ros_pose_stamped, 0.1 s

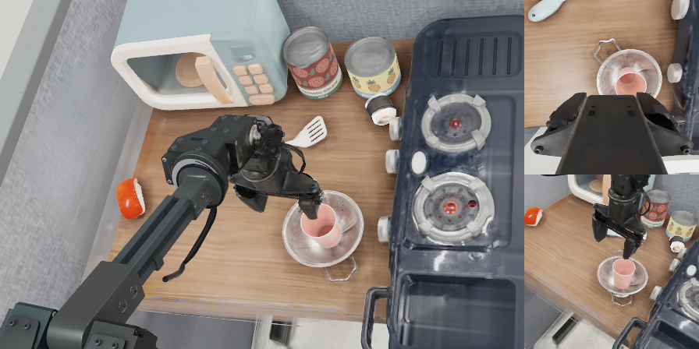R 283 -13 102, 2 1 -100, -8 -100 -1, 52. Camera -10 -266 762, 41 36 -83, 19 -93 -31
pose: {position: {x: 0.2834, y: -0.0132, z: 0.1017}, orientation: {x: -0.999, y: 0.040, z: -0.009, w: 0.005}}
gripper: {position: 0.0518}

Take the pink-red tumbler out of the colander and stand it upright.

pose: {position: {x: 0.2807, y: -0.0213, z: 0.0926}, orientation: {x: -0.999, y: 0.044, z: -0.002, w: 0.005}}
